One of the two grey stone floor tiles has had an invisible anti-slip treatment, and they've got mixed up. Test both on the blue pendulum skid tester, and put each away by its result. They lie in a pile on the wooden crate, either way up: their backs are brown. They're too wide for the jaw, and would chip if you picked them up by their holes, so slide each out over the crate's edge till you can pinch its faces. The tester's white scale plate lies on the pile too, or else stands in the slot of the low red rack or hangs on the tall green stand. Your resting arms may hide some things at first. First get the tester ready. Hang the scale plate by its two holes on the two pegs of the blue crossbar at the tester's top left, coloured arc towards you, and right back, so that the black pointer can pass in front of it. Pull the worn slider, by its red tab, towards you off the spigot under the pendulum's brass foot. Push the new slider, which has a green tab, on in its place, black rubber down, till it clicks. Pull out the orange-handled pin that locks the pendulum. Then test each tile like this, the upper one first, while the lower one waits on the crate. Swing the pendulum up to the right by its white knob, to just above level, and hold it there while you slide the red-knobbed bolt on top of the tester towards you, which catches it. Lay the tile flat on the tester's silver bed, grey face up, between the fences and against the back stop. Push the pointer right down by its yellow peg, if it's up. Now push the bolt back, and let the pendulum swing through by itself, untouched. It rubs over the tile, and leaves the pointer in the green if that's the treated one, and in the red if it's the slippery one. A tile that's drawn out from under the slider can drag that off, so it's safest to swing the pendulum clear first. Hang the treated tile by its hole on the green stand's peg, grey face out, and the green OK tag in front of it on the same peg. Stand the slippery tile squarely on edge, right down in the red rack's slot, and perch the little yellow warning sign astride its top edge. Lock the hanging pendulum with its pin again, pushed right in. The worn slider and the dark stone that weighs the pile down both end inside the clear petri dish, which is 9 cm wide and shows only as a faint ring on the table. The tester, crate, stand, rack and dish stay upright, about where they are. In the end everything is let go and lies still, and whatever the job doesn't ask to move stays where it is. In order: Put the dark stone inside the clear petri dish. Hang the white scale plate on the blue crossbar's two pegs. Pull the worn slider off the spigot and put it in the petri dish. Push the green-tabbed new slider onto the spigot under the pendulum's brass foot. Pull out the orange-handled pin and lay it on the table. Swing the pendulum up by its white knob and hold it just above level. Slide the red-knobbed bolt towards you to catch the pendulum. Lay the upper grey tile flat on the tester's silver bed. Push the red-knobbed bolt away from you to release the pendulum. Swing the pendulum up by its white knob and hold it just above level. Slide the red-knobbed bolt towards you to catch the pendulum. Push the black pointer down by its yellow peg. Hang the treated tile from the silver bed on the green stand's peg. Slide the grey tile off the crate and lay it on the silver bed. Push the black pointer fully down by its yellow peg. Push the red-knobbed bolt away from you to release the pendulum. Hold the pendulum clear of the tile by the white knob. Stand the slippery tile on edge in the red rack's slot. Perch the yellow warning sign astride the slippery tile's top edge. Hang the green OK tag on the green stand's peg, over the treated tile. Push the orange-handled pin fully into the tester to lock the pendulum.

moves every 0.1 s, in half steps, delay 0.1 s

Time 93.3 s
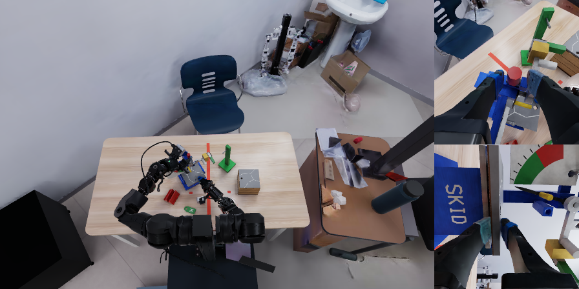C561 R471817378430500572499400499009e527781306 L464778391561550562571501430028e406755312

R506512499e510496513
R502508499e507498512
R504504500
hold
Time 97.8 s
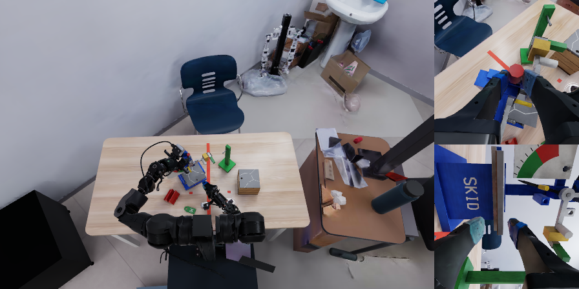C561 R479819371433500574500400500029e532782298 L464778391561551561571499429017e406755312

R504502486
R500500496
hold
hold
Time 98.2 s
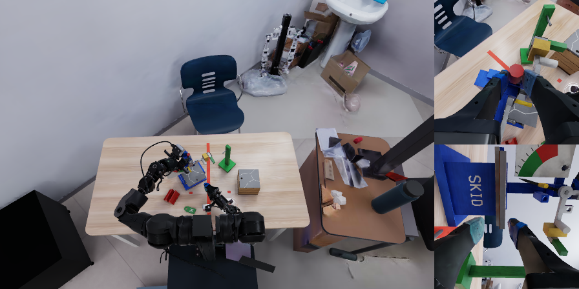C561 R480820369432500573499400500029e535782297 L464778391561551561571499429017e406755313

L496500509
L493500516
L487500521
L482500526
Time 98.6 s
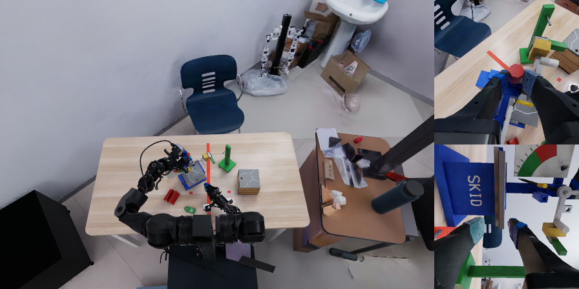C561 R480819369432500573499400499029e535782297 L463778393562551559569499428017e407755314

L486500519
L491500512
L497500504
L497500504
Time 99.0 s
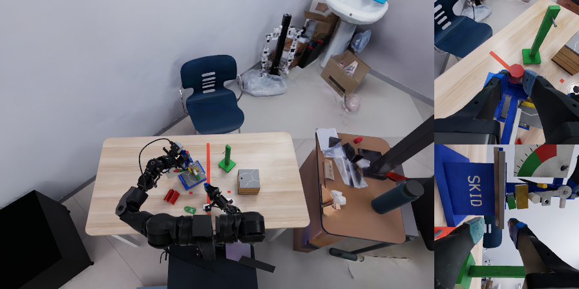C561 R480819369432500573499400499029e535782297 L462778395562551560570499429017e407755314

L497500504
L497500504
hold
hold
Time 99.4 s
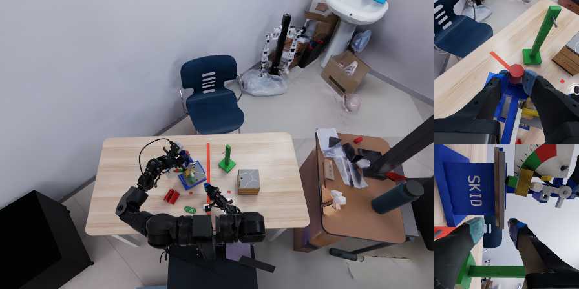C561 R480819369432500573499400499029e535782297 L462778395561551560570499429017e407755315

hold
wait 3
R516482496488502502500 L500500500500500500514
R533466493476506506500 L499500498500500500512
R545442491465510508500 L487490480500500500507
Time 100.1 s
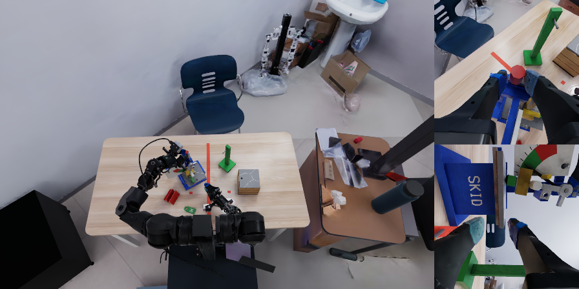C561 R482817368434505575501400508029e540781293 L462778396561550561571499430028e406754313

R545430491459512509500 L474480462
R536418494457512510500 L473478448498490488500
R529418498457512510500 L487486441496478477500
R514420504457512510505 L502500435494472469500
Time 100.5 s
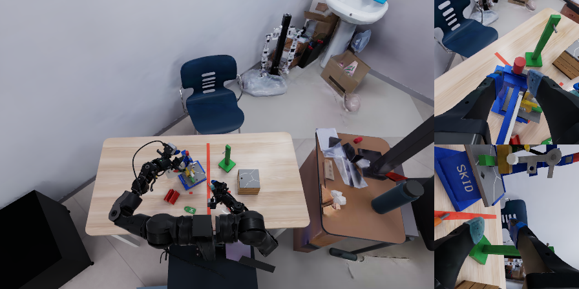C561 R490805367440527575510409540029e549777286 L455773389558545568578494438028e402751306

R505424509457510508505 L511506437494472464500
R491424517458510507500 L513516440491470464500
R484420525461512508500 L511520446491470464500e499510448
R468416534462510510500e468516598 L516526450493470463500e509528451
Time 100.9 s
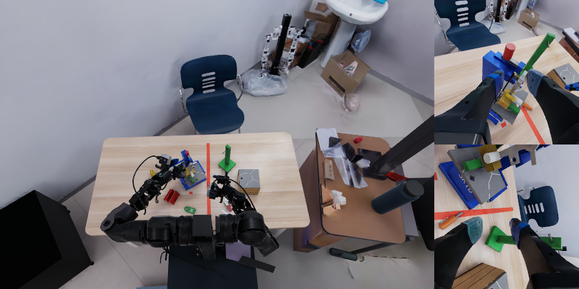C561 R489792369444551565521433571033e546778293 L455774379547531583587470462028e399751294

R462422539461510508500e485498637 L514530455494468460500
R455430546461508499500 L520540457493470458500
R443432550459508500500 L517542465493468458500
R428434556459508505505e422454640 L520550470490468457500e563578444
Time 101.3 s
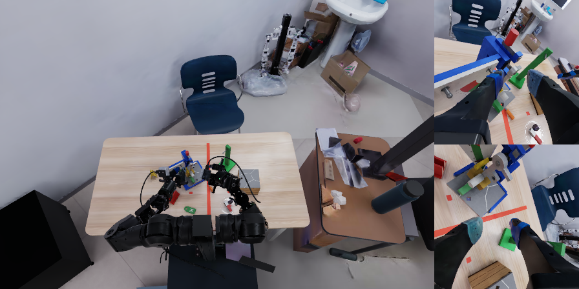C561 R482782375447567551527457586033e537776312 L456778374534521592584449480028e404758286

R430442560458510503505e439428633 L522556474490470457500e579580440
R434454567457512497500 L517562481492468457500
R430462567457510497500 L516564487491466459500
R444476563459510496500 L521568493491468459500
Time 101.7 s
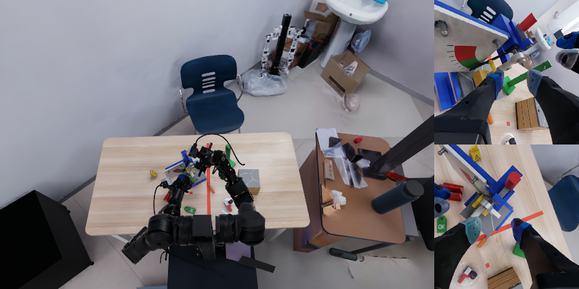C561 R466774388449581529536489593037e522762335 L459790371514516598565424503028e422773277

R459488557463510495500 L529572495490470457500e603544472
R478494535479506496500e486428537 L528572501490472457500e609538478
R498494517495504496500 L524566505489472460500
R503496505 L512540505494482476500
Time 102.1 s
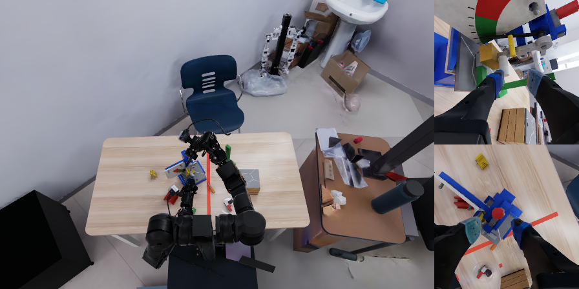C561 R461773392451585519538501593037e517750342 L464802371502520598543412517028e435779274

R507498505 L507516501497494490500
R503496505
R502496503
R502496503
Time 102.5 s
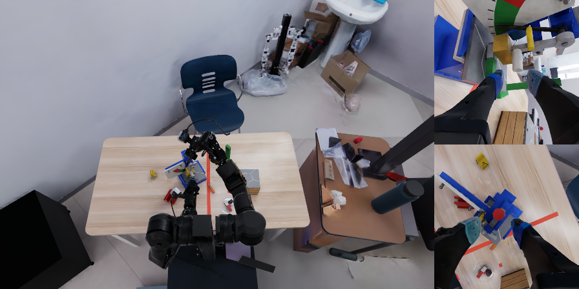C561 R462773393451585519538501592037e517750343 L465804371499522598540411520028e440780274

hold
hold
hold
hold
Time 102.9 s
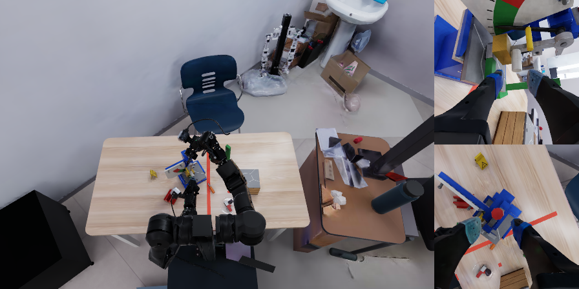C561 R462773394451585520539501592037e517750343 L465804371500521598539410520028e440780276

hold
R493512504 L502502512
R489524509500498500500 L505504525
R485534506499496498500 L503504535
R480534505e498486505 L505508534501500502500
R484520500e501488506 L503506521501500502481e521506513
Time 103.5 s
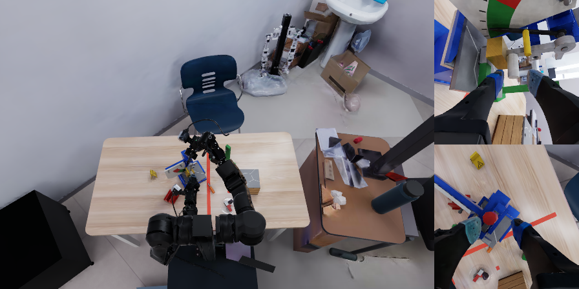C561 R459778395451585520538500593037e517749343 L465804377500520598539410519028e442781278

R498508501 L502504508500500500481e518502499
L500502500500500500490
L502500499501500502495
L503498501501500502495
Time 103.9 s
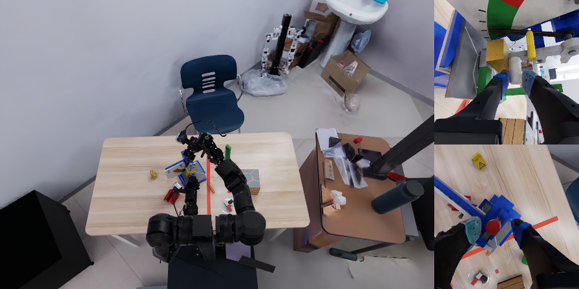C561 R459779395451585520537500593037e516748344 L465805378499521598539410519015e444782279

L503498501501502502495
L522498511500502500505
L540500523
L554488532
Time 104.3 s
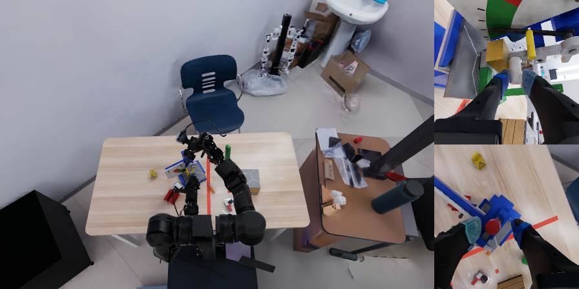C561 R459779395451585520537500593037e517747344 L469805380499521598539410520015e447782282

Re514488508 L558478534
Re517484509 L554464532
R506502503 L550454527
L539444521
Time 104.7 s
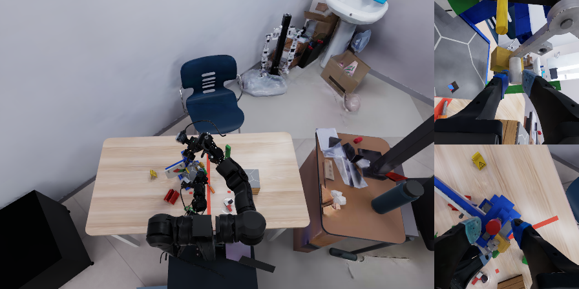C561 R459778395452585520537499593037e518746345 L478800385498523597540411522015e452783288

L533436518e505500529
Re516482507 L526426513505502497500e496500525
Re517480509 L518418508510502497500
R507500505504500495473 L508442502508500498500
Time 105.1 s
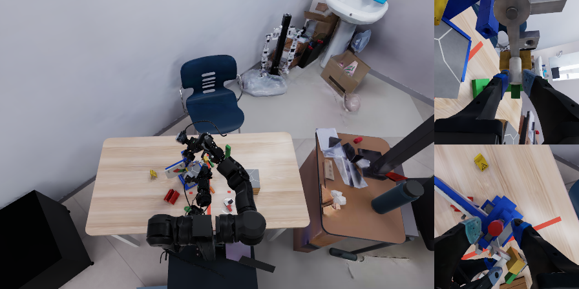C561 R459779395452586519537500593037e519745345 L482792387500524597540411523015e453783291

R499498503502500499473 L501466502506500499500
R497498499499500503484 L501482502
R501498506503502501494 L501484502
R499498507501502502494 L501486502
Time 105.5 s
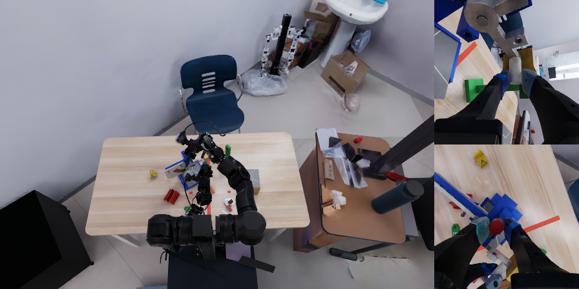C561 R459779394452586518536500593016e520744345 L482789387500524597539411522015e453783291

R499498507501502502494 L501486502
R504498500501502502504 L501488502
R510498492 L501488502
R515500485 L501492502
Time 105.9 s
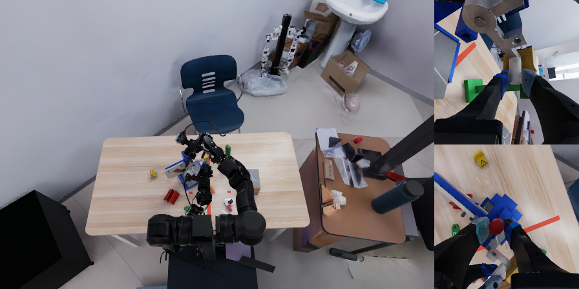C561 R459779394451585519536500593016e521744345 L482788387499523597539410521015e453783291

R517500481 L501494502
R512500489e526496502 L501494502
R507500496e516490505 L501496502
R507500501 L501496502
